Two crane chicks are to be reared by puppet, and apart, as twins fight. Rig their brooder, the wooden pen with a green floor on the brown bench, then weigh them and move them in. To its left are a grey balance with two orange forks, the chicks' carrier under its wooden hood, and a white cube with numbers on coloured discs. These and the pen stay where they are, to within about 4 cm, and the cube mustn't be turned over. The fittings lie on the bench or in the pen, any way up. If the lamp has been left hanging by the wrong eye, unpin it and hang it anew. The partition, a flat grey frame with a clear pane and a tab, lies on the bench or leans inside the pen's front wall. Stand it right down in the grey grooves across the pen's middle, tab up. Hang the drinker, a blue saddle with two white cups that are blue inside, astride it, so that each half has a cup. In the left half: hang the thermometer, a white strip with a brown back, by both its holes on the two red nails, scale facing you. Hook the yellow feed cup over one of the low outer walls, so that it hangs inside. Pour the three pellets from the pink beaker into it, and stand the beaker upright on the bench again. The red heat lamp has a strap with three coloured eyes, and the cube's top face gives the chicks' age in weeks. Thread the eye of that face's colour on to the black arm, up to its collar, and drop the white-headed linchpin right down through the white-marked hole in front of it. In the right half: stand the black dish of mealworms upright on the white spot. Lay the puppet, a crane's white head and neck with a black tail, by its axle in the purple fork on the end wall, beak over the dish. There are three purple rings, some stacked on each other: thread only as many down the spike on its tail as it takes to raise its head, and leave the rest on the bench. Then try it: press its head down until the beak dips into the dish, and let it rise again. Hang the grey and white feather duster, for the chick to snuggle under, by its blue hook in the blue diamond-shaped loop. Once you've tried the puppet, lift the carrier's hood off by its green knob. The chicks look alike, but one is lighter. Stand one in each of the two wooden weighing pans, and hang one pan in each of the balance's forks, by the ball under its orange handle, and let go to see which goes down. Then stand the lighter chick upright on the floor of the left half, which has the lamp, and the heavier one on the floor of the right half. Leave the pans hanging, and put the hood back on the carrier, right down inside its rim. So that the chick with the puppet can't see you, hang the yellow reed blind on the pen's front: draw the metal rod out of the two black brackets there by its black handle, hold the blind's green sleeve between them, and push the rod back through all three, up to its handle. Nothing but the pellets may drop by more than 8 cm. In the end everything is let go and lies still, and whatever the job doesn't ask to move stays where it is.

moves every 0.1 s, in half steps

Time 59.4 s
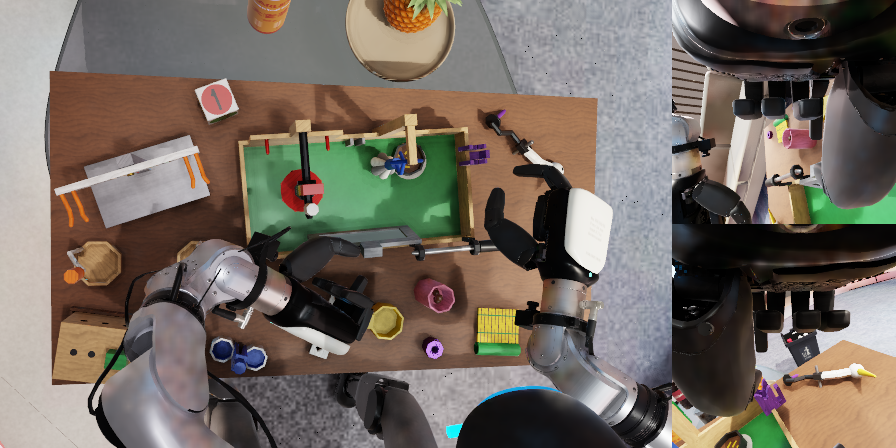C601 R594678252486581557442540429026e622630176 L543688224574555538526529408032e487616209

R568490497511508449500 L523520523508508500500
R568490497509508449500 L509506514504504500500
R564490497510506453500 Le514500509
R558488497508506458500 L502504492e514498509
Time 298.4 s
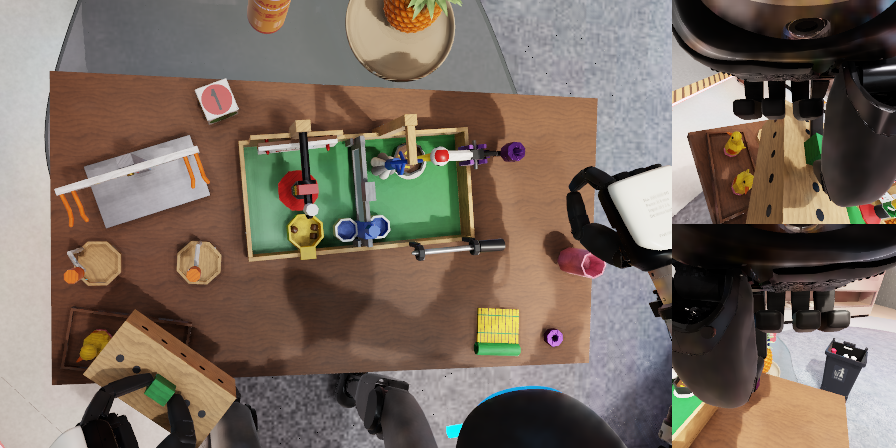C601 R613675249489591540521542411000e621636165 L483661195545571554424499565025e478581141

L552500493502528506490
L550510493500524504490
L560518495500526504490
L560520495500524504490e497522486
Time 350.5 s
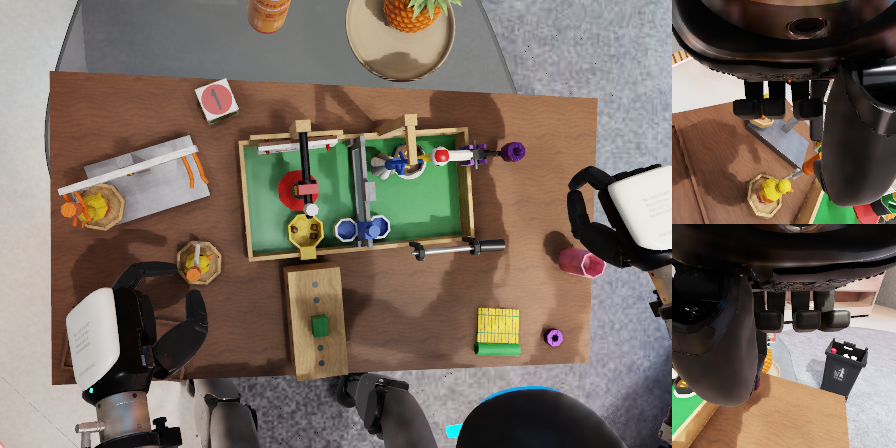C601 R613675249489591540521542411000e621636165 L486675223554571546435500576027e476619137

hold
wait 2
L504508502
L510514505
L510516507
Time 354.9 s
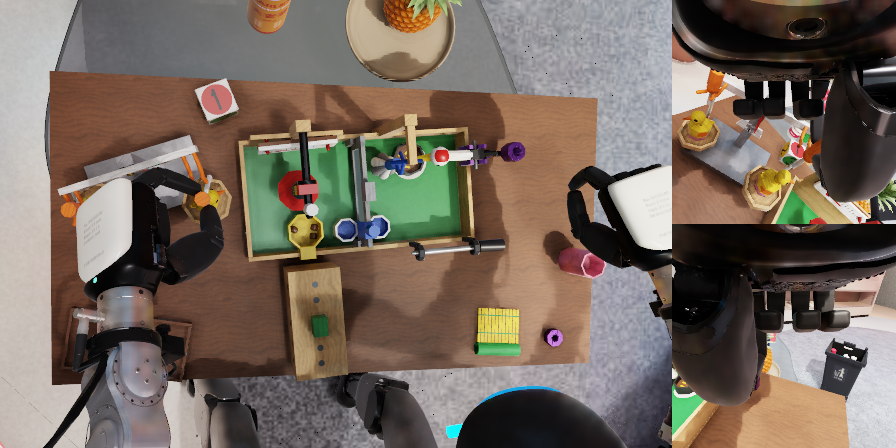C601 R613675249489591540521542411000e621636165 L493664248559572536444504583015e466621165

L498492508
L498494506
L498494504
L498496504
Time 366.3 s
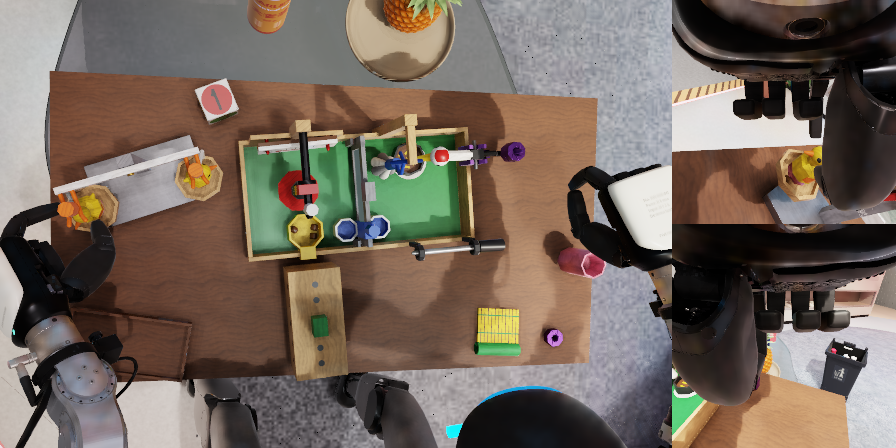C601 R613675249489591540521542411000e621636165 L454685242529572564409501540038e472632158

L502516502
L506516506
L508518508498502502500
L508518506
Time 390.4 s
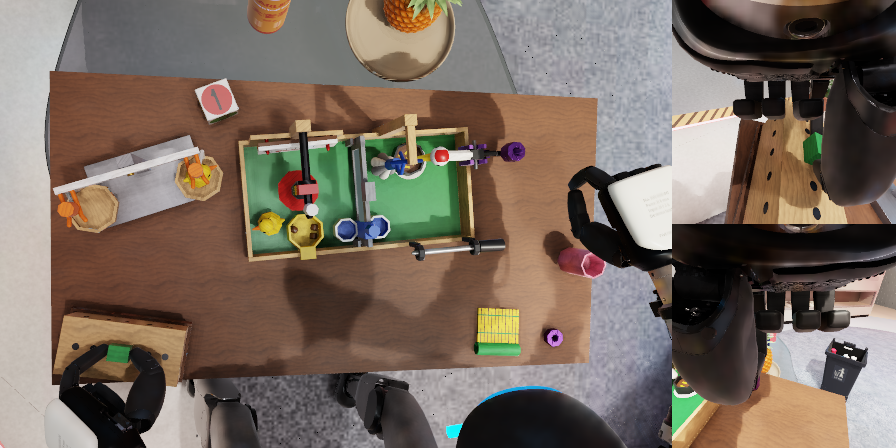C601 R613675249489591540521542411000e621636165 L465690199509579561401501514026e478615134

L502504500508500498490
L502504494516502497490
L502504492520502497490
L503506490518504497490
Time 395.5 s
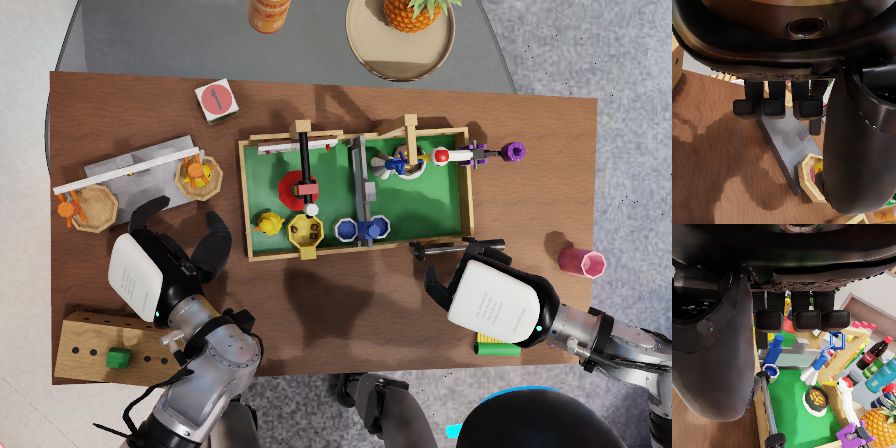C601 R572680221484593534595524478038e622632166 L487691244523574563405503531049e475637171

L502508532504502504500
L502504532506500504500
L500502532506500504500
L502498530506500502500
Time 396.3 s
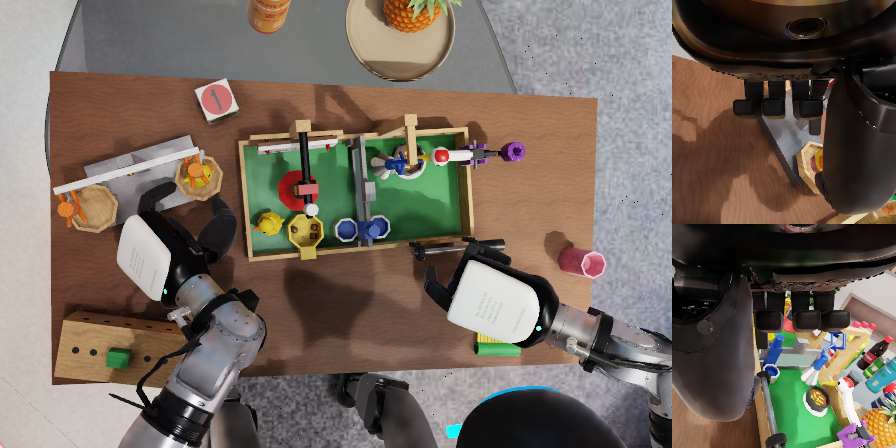C601 R572680221484593534595524478038e622632166 L488696249523575561405503532049e478640176

L501488524508500502500
L497484520508500502500
L499482520508500502500
L499482518508500502500
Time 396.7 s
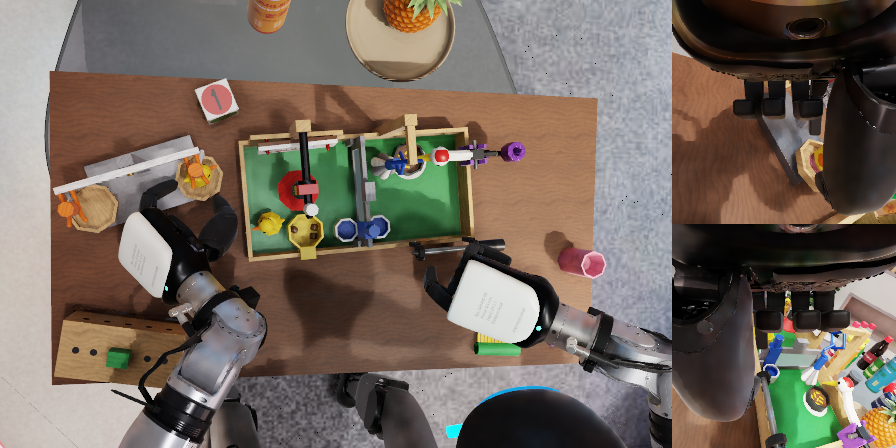C601 R572680221484593534595524478038e622632166 L489697249524575561405503532049e479640176

L497482518508500502500
L499480520508500502500
L499484516506500502500
L499488512
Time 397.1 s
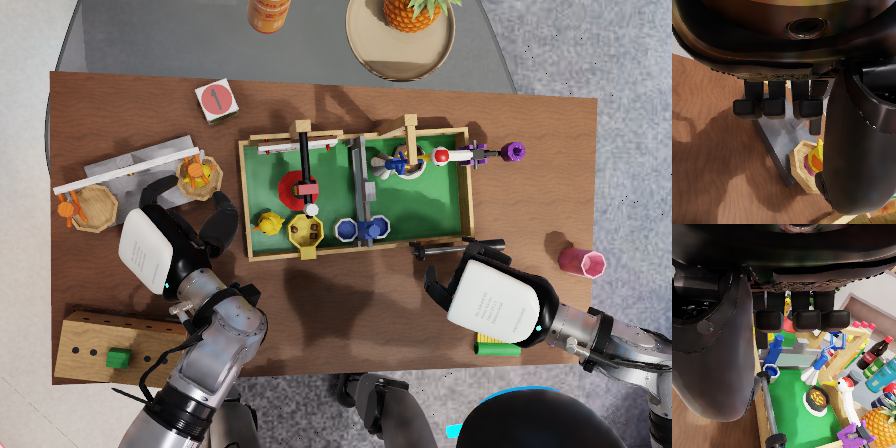C601 R572680221484593534594524478038e622632166 L489696251524574563406502533049e479640177

L496492506
L496494506
L498496504
hold
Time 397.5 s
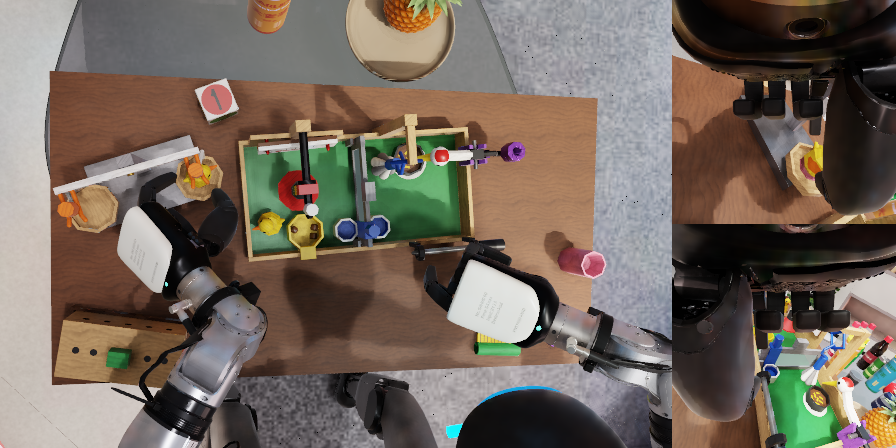C601 R572680221484593534594524478038e622632166 L489695252523573564405502533049e479640177

hold
hold
L502506506
L503512512
L505518512
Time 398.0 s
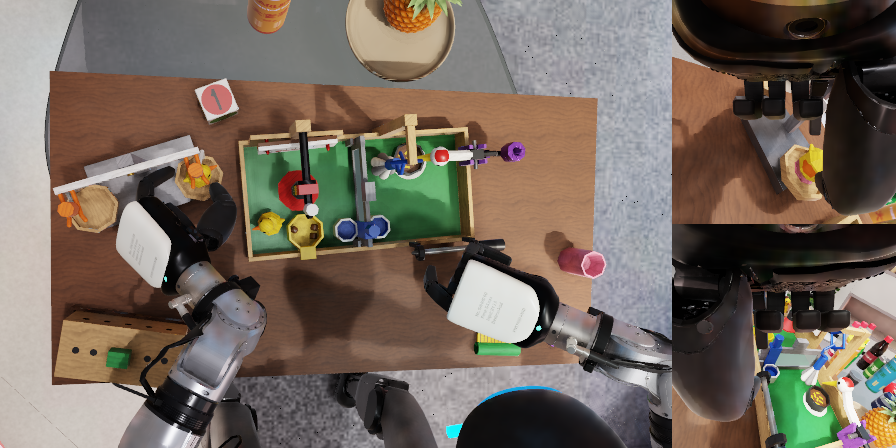C601 R572680221484593534594524478038e622632166 L488695254522573565405501532049e480640178

L508518502
L508518502498500500500
L510518503
L510520507
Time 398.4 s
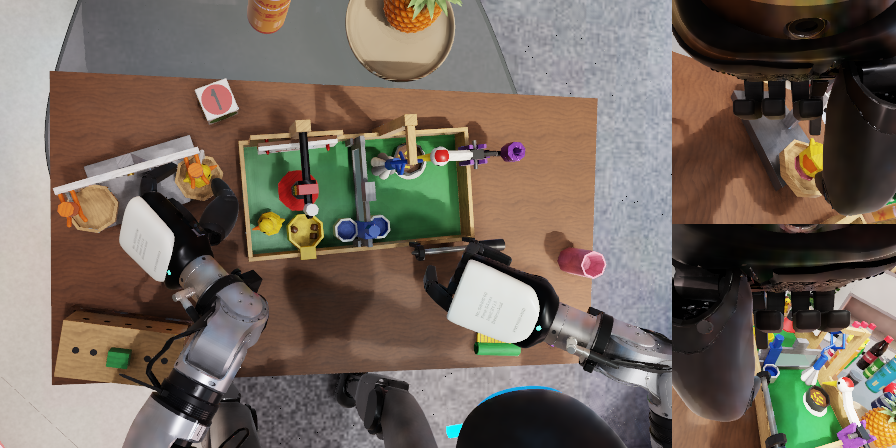C601 R572680221484593534594524478038e622632166 L489697255522573565405500531050e481641179

L510520505
L508516502
L508512498
L508508498
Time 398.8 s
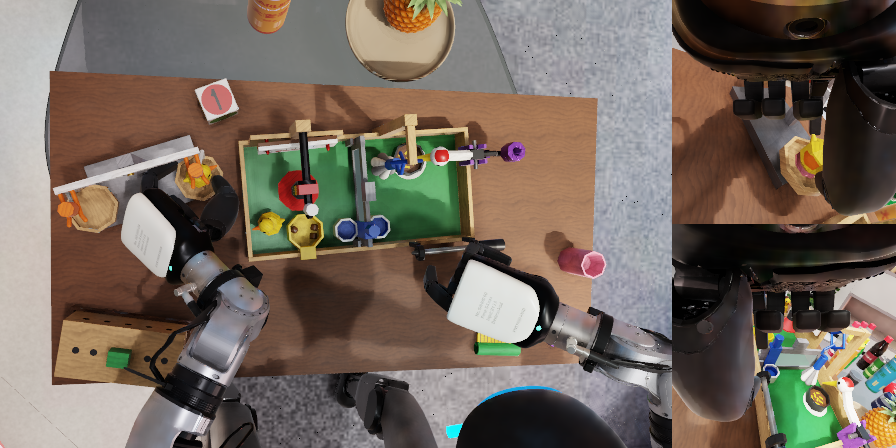C601 R572680221484593534594524478038e622632166 L489699256521573565405500531050e482642180

L508506498498500498460
L510506498498500498460
L510506496498500498473
L506506496498500498475
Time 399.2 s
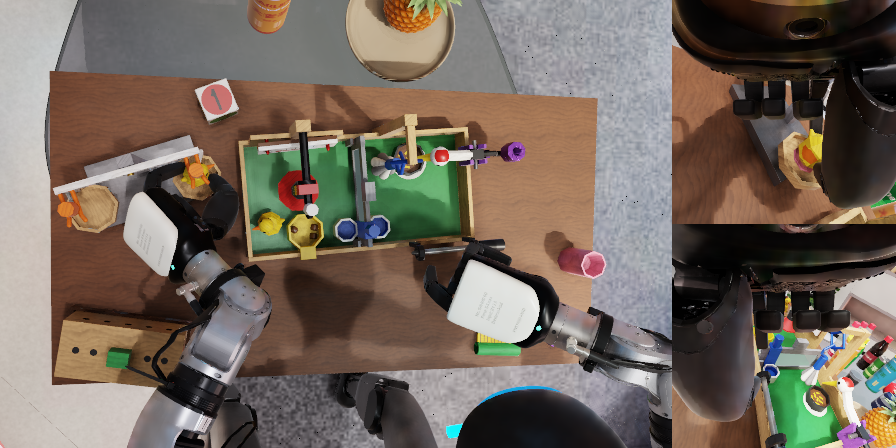C601 R572680221484593534594524478038e622632166 L489699256522573565405500531031e483642181

L504506496498500498475
L504504496498500498475
L502504496
L502504496
L502504498
L502504496
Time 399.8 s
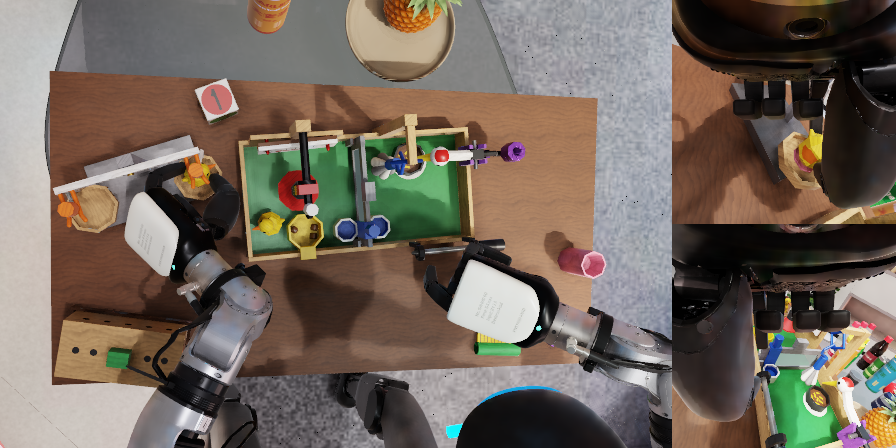C601 R572680221484593534594524478038e622632166 L490699256522573565405501531032e483642181

L500504496
L500504496
L500504498
hold
L500502496
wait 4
L498494498
L498488498
L498480500
L496474504
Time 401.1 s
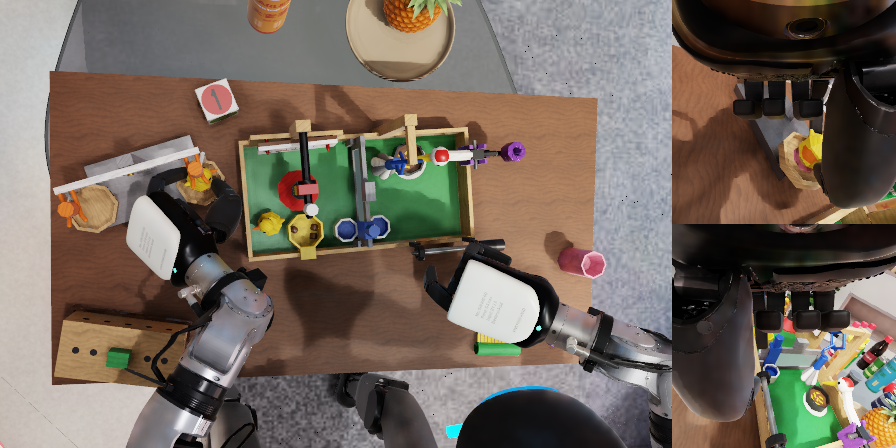C601 R572680221484593534594524478038e622632166 L491699254523575562405503532032e482642180

L494468508
L495462514506498502490
L493458518508498502490
L495458518508498502490
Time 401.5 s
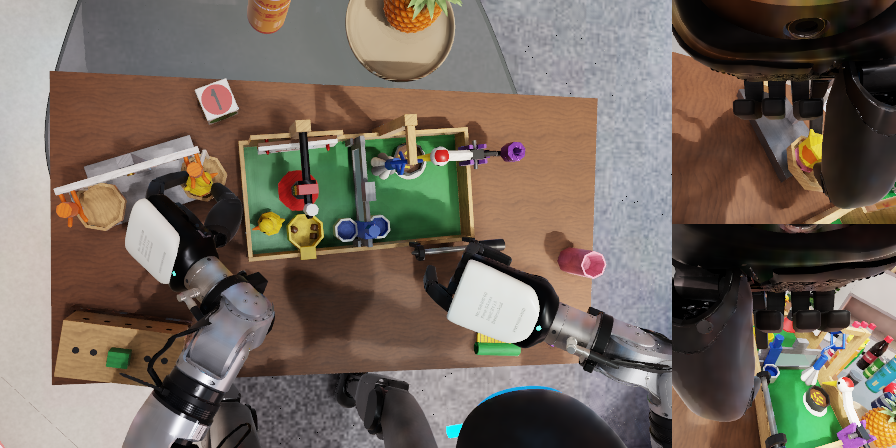C601 R572680221484593534594524478038e622632166 L491696253523576561405503532032e481641180

L495464520510498501490
L495472518510498501490
L493474518510498501490
L493476520510498501490
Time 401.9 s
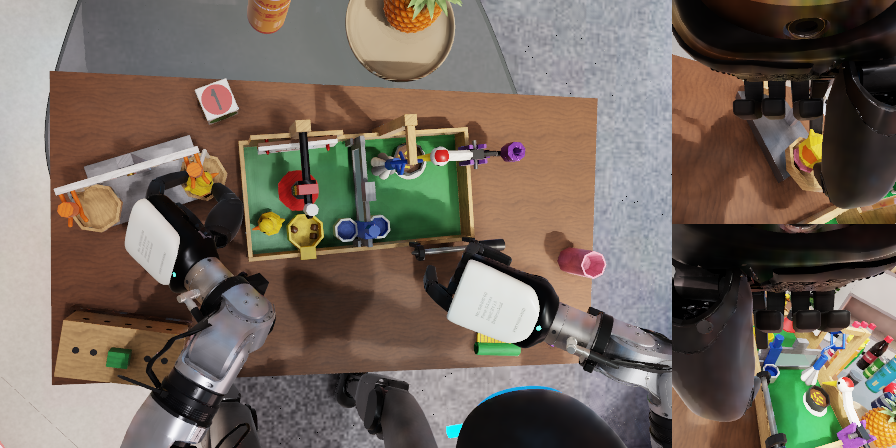C601 R572680221484593534594524478038e622632166 L491695253523576561405503532032e481641180

L493476520510498501490
L493476520510498501490
L495480516508498502490
L497486512506500502490
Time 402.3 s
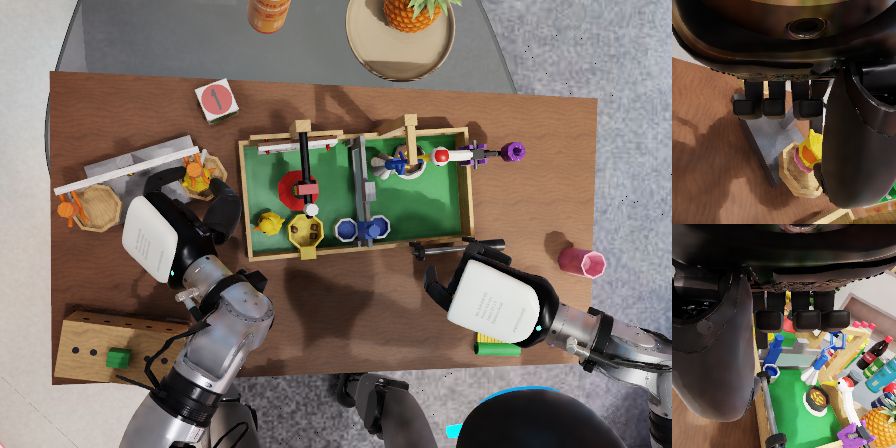C601 R572680221484593534594524478038e622632166 L490693255522574563405502531032e481641180

L498490508
L498494506
hold
hold
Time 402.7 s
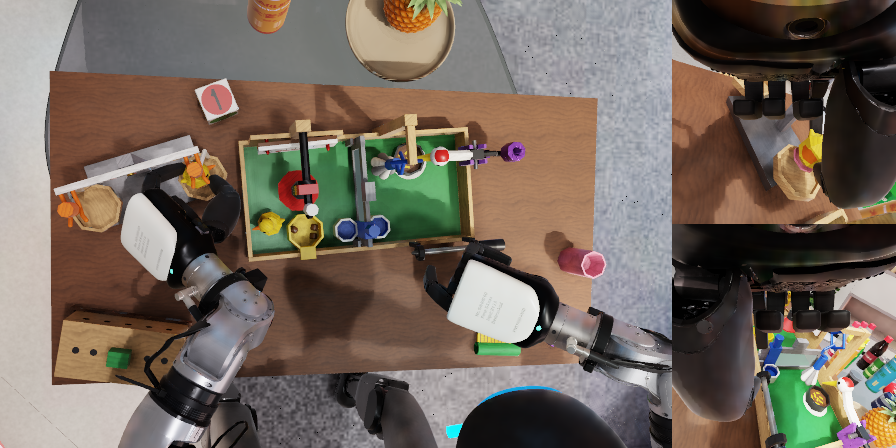C601 R572680221484593534594524478038e622632166 L490692256522573564405501531032e480640180

hold
hold
L497500486
L495498474
L492496460
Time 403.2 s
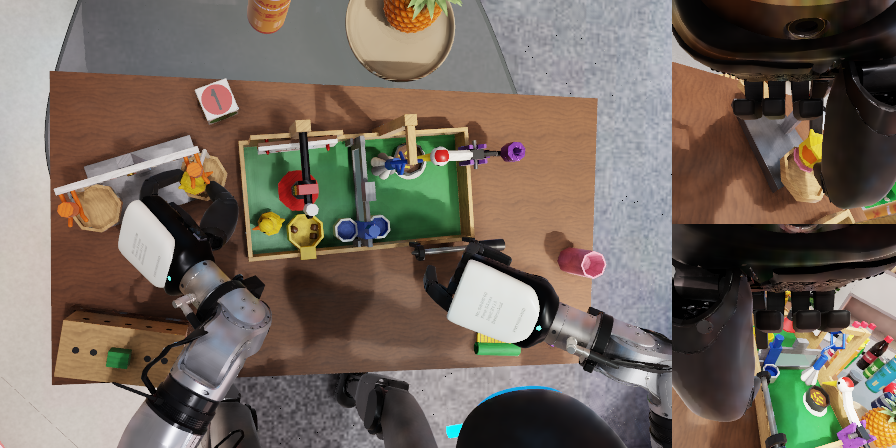C601 R572680221484593534594524478039e622632166 L489692253522574564405500532032e479640178

L492492456
L501490450500504496490
L509486449500508496490
L532482452500520496490
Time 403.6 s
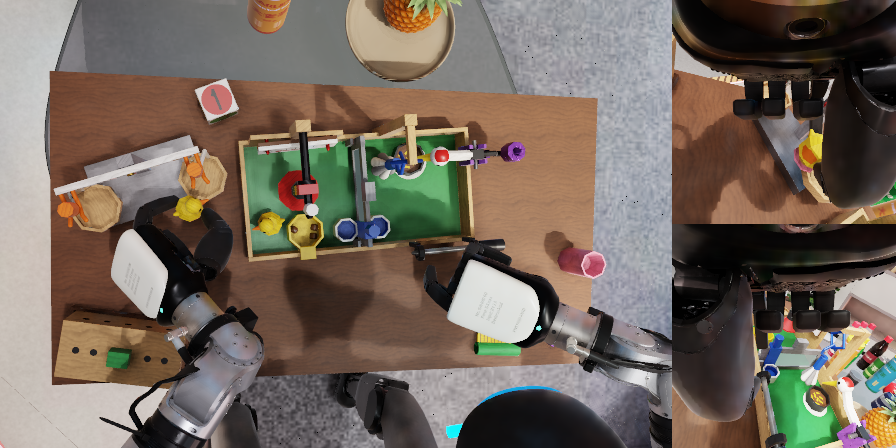C601 R572680221484593534594524478039e622632166 L488690244524574563406500535032e475637171

L550476457500530494490
L564476455500540494490
L570478450500544494490
L571482448500544494490
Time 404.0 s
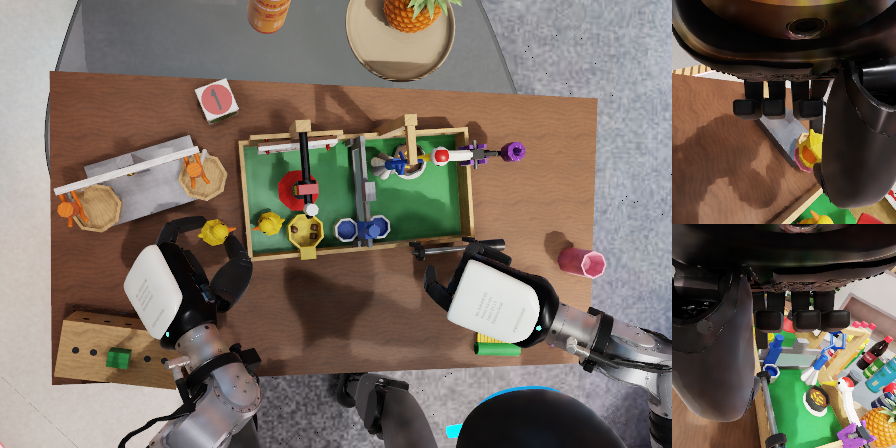C601 R572680221484593534594524478039e622632166 L497686236539573556417502556032e470629166

L572484450500544492490
L571490448500544492490
L569492448500544494490
L569500446498544494490
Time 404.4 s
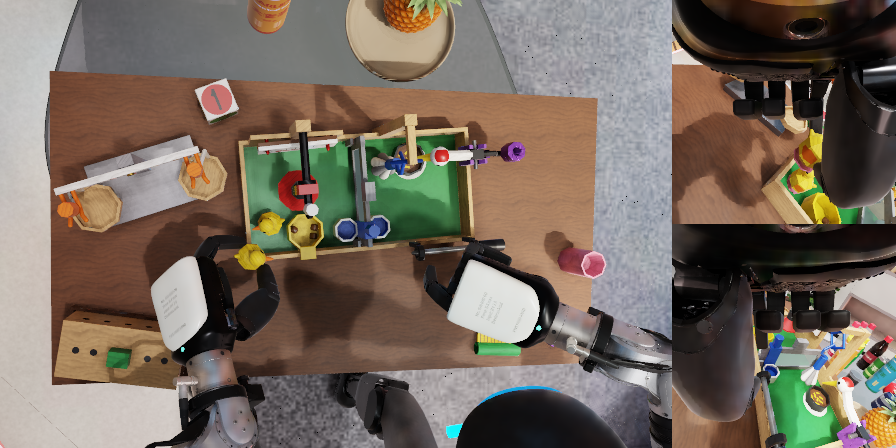C601 R572680221484593534594524478039e622632166 L509683228554572543435503576032e467623164

L569504444498544494490
L567514441496542494490
L567520439496542494490
L565530439496544496490
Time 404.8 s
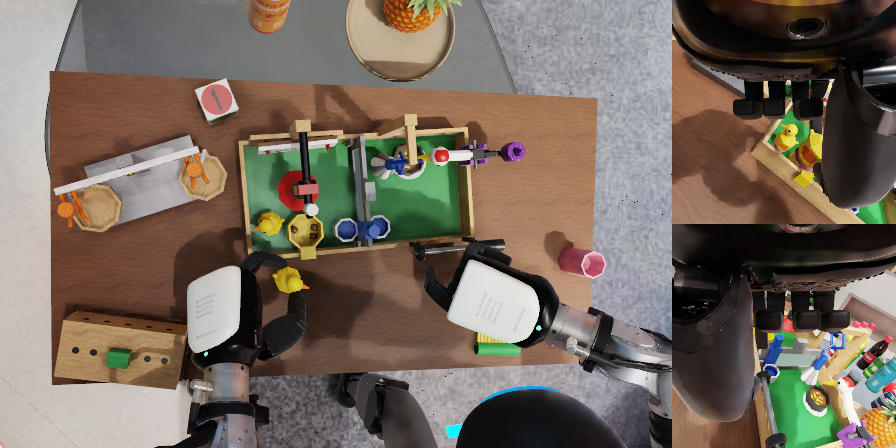C601 R572680221484593534594524478039e622632166 L521684220566570527458504591032e466620165

L563538439496544496490
L540530452494528498490
L540536450494526496490
L545544448494530496490
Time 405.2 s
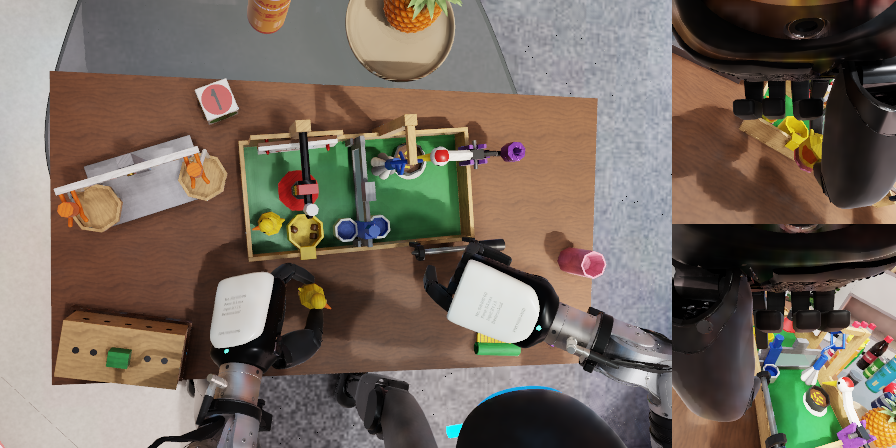C601 R572680221484593534594524478039e622632166 L529689214571569513478504597032e467623166

L540540454494526496490
L538546450492526498490
L540548450492526498490
L540548452494526496490
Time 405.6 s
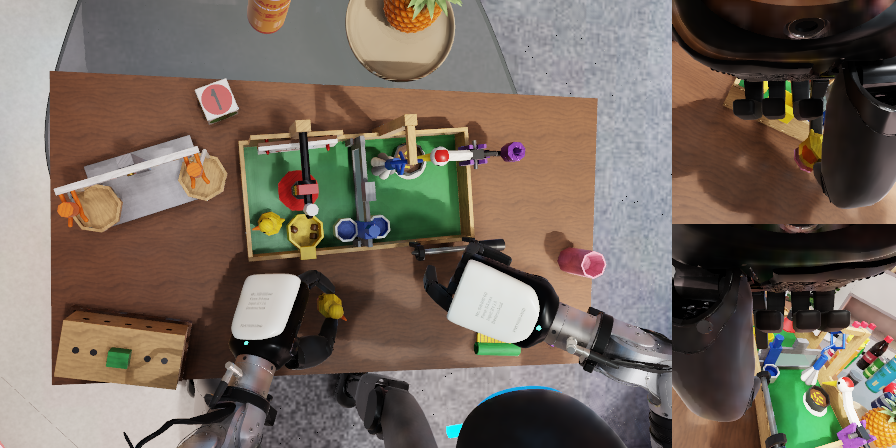C601 R572680221484593534594524478039e622632166 L536696210572569501495504600032e469628167

L530546454492520498490
L522540461492514498490
L518536467492510498490
L516530469494506496490
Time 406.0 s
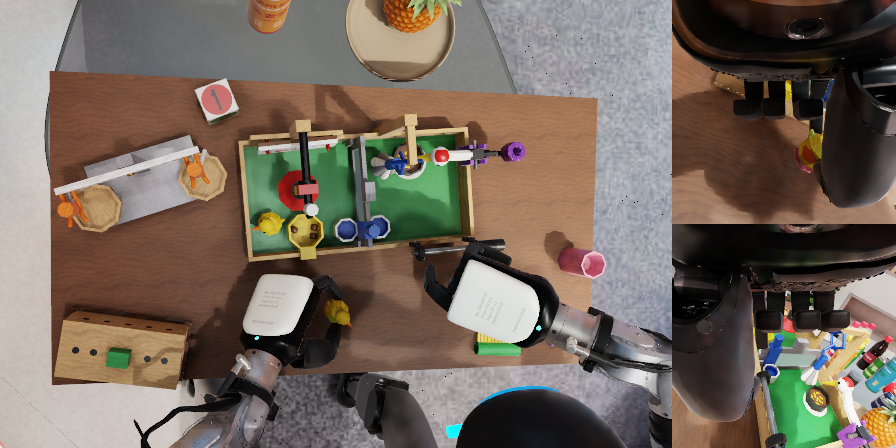C601 R572680221484593534594524478039e622632166 L539702207572569495503504600032e472632168

L513524471494504496490
L511520475494502496490
L509518480494502498490
L509520480494500496490
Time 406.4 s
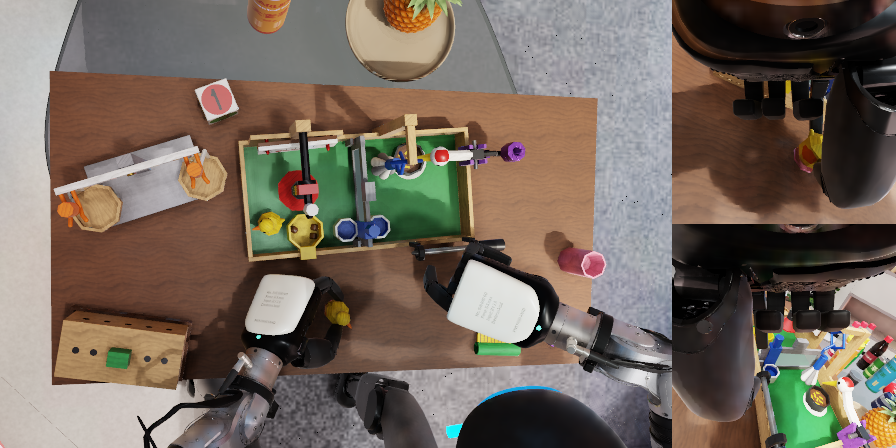C601 R572680221484593534594524478039e622632166 L539705206572569493505504600032e473634169

L507522480494500496490
L507518480494500496490
L507510482494500498490
L509506482494500498490
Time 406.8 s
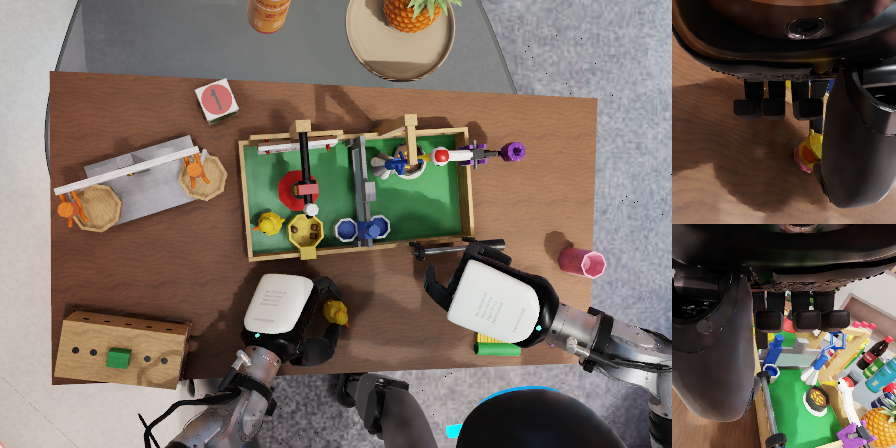C601 R572680221484593534594524478039e622632166 L539707206572569493505505600032e474635169

L509504482494500496490
L509504482494500496490
L509504480494500496490
L505504486
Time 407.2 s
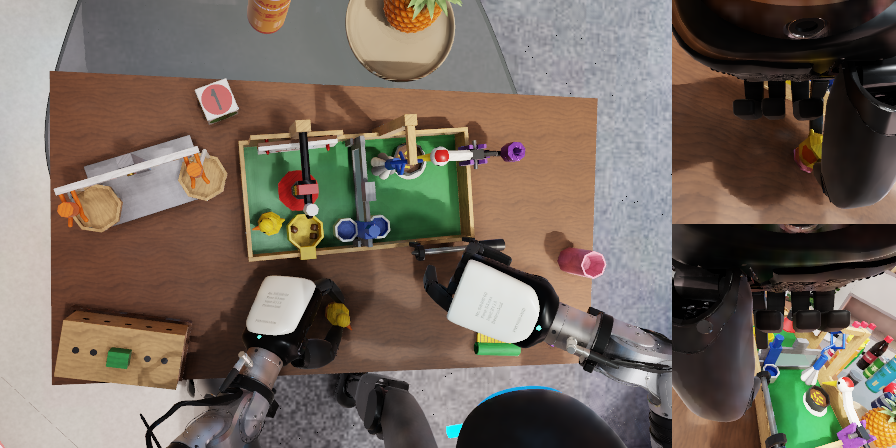C601 R572680221484593534594524478039e622632166 L540707204573568492506506600032e474636168

L503502490
L502502494
L502502496
hold
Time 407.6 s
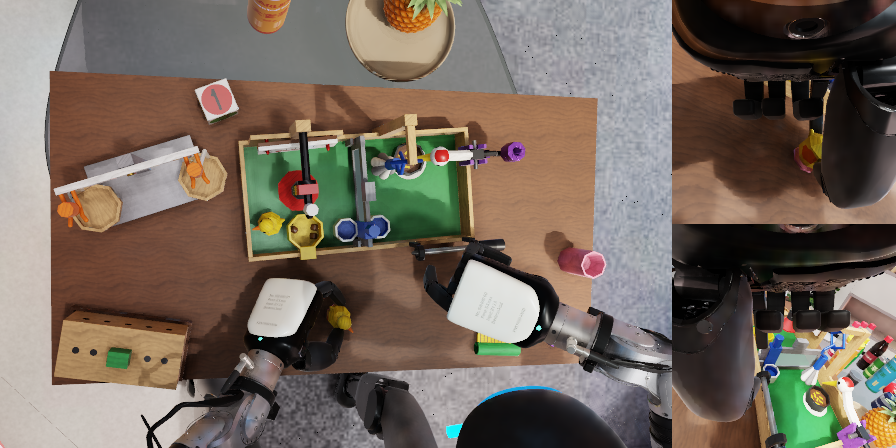C601 R572680221484593534594524478039e622632166 L541707203573568491506506600032e474636168

hold
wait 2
L498500498500500502526
L498500498500500502526
L498500500500500502519
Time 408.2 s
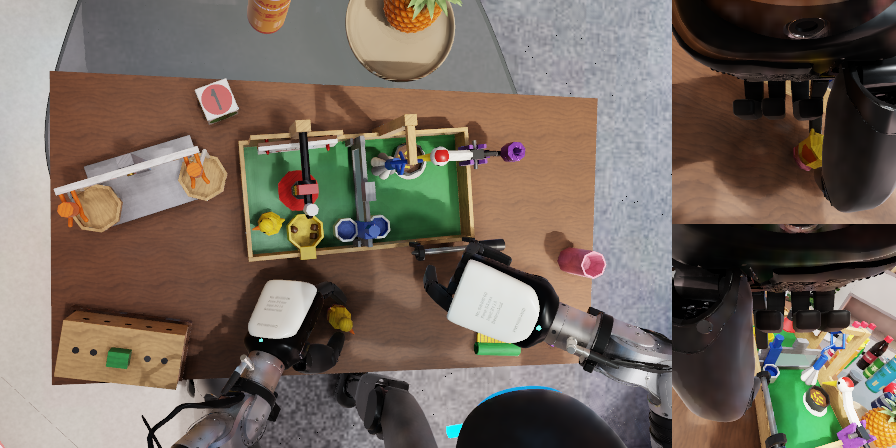C601 R572680221484593534594524478039e622632166 L541707203573568491506507600042e474636168

L498500502500500500505
hold
hold
hold
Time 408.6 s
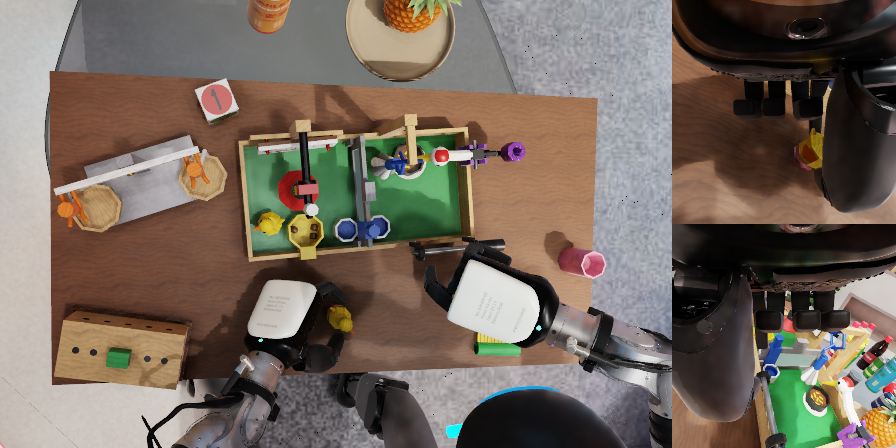C601 R572680221484593534594524478039e622632167 L541707203573568491506507600043e474635168

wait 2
R481506485500486494500 L490482504
R463510472501472488500 L478466505
R446516459501460484500 L476452507
R441522449499458484500 L478448507
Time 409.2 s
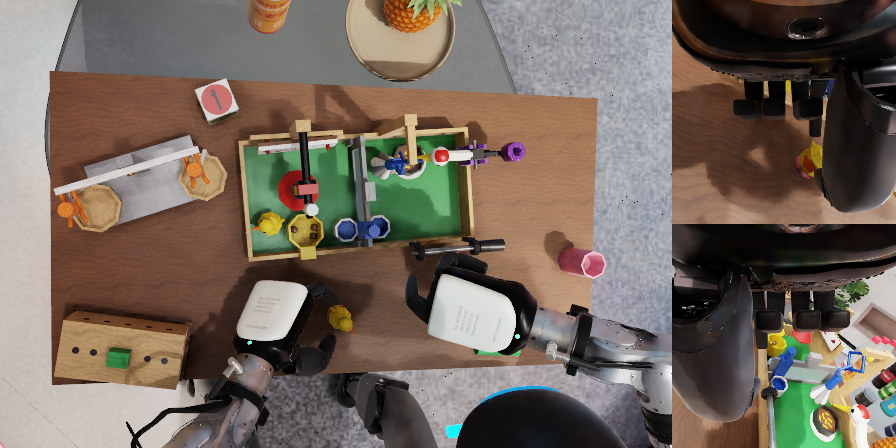C601 R564680218483593534598520495039e622632171 L536702203572568491506507600043e470630168

R441528441499458482495 L475454511512500507500
R439530437499460482495 L467460514527502519500
R461524450497472488500 L479474513525502515500
R459530446496472490500 L477474515527506517500
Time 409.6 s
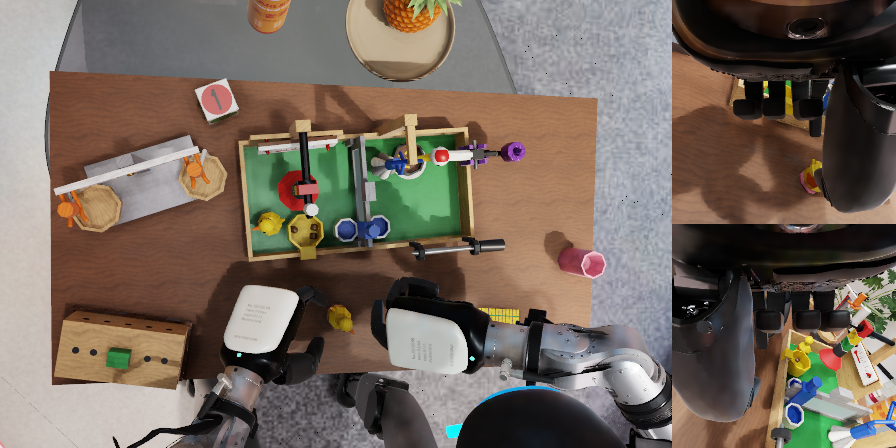C601 R555683211484593532598512516039e619634179 L531696204567574497506498600043e467623168

R453534444499470488500 L469472516531506520500
R460526454501472488500 L473476511527506519500
R470538451501472486500 L475474513527506519500
R465546450501468486500 L469472516531506522500
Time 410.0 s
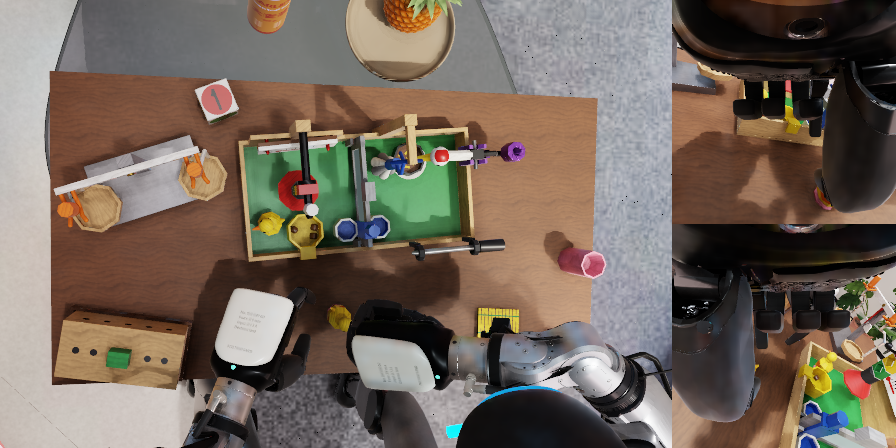C601 R546687204483594531595507532039e614640183 L526692206558581507510484598043e466619168

R466542456501472488500 L471476513527506521500
R481552473501480488500 L471472515531506520500
R487564487501486490500 L463470514535506524500
R492548494502490494500 L457464514539508528496
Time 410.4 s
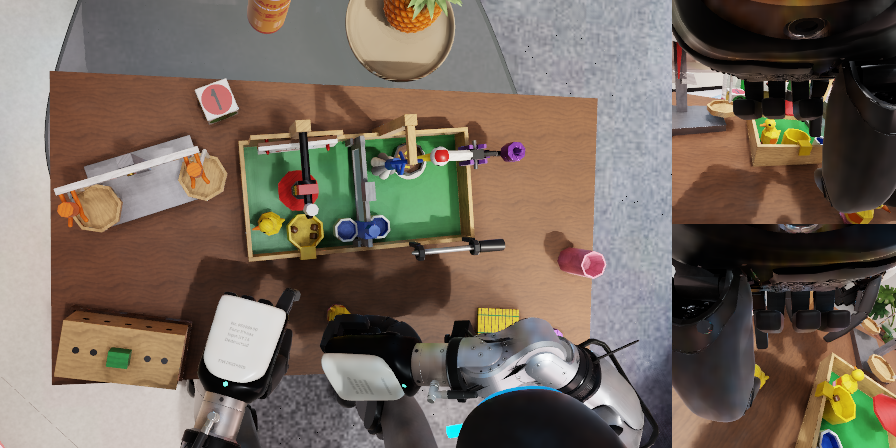C601 R541695200484594530591502542039e608646186 L519688208547586521516468593043e465616167

R500526496500494494500 L457464514540510530500
R502508494 L457462514540510530486
R500504492 L457462514542510530487
R498502490 L457462514542510530500e499490478
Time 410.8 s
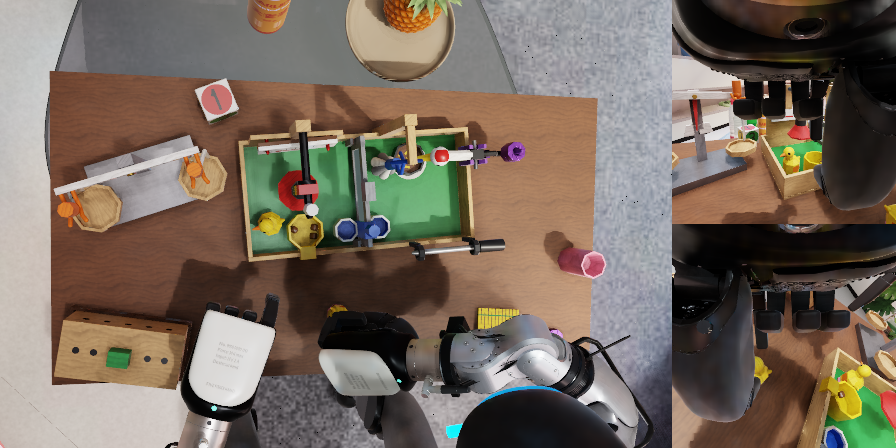C601 R542698201486594530590500543039e607647186 L511682210533586538527453584033e464612165

R498500490 L457462514542510530500
R498500492 L459462516540510530500
R498500494 L467466518535508526500
L471474511529506521500
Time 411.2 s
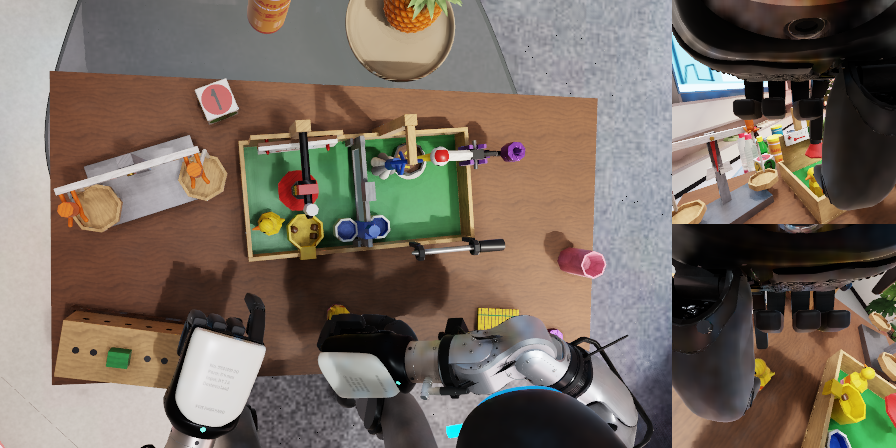C601 R542698200486594529590500543039e607647186 L505677213522581554538442572033e464611162

L482482507519504513500
L484486503515504511500
L486486503515504511500
L484486501515504511500
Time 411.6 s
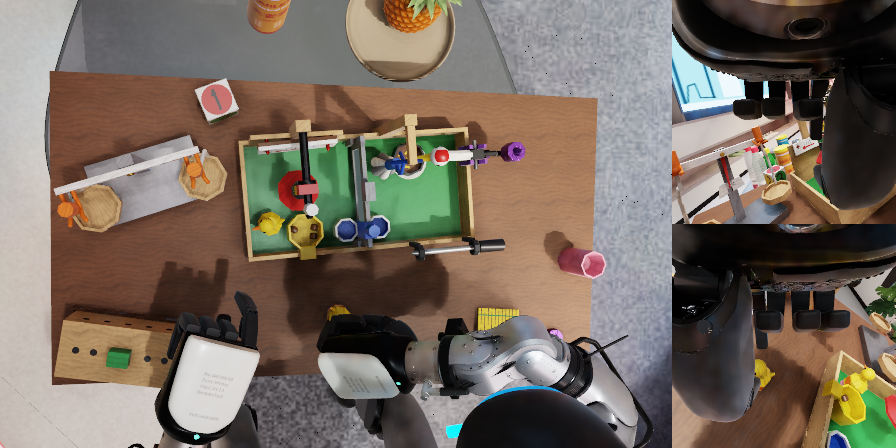C601 R542698200485594530590500544039e607647186 L502675214518577561543438566033e465611161

L486488501515504511500
L486488501515504511500
L486488501515504511500
L490490501510504509500
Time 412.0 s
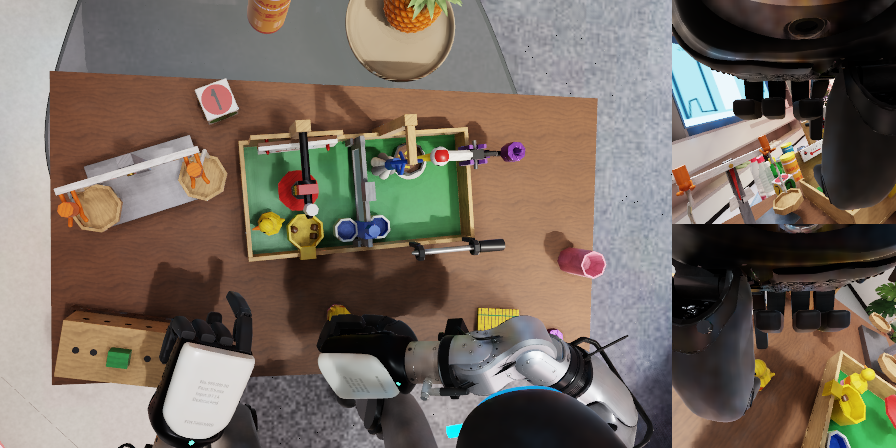C601 R542698200485594530590500544039e607647186 L499673214514574566547436561033e465612160

L494494498506504506500
L498496496504502504500
L498498496
L500500496
